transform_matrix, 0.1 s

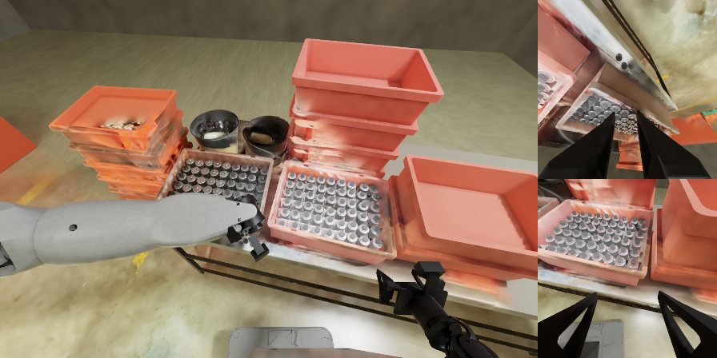R 282 -276 166, 80 -3 -60, -3 -100 1, 89. L 419 146 166, 30 20 -93, -57 82 -1, 32. Base. Camera 159 60 743, 60 0 -80, 0 -100 0
right matrix: 0.596 -0.026 0.803 0.282 -0.010 -1.000 -0.025 -0.276 0.803 0.007 -0.596 0.166; gripper: 0.089
left matrix: -0.764 -0.570 0.302 0.419 -0.535 0.822 0.197 0.146 -0.361 -0.011 -0.933 0.166; gripper: 0.032
base: 0.000 0.000 0.000

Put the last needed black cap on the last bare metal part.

right matrix: 0.596 -0.027 0.803 0.282 -0.011 -1.000 -0.026 -0.276 0.803 0.007 -0.596 0.166
left matrix: -0.783 -0.543 0.302 0.407 -0.507 0.840 0.194 0.138 -0.359 -0.002 -0.933 0.161; gripper: 0.033
